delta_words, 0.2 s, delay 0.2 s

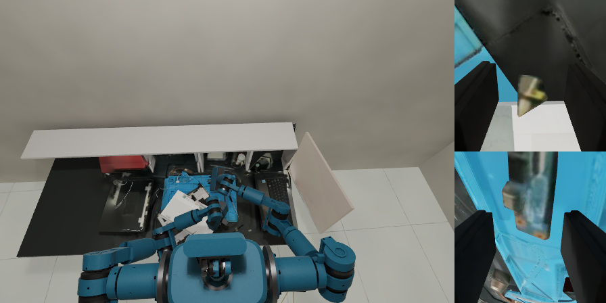R -93 1374 672, -38 85 37, -12 35 -93, 34. L -28 1370 401, 11 99 -7, -52 0 -86, 37. Camera 1400, 1 84 54, 100 -1 0

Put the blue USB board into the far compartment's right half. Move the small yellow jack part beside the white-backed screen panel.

R right 1 up 12 tipaway 0 close 1 L down 3 ccw 1 close 1
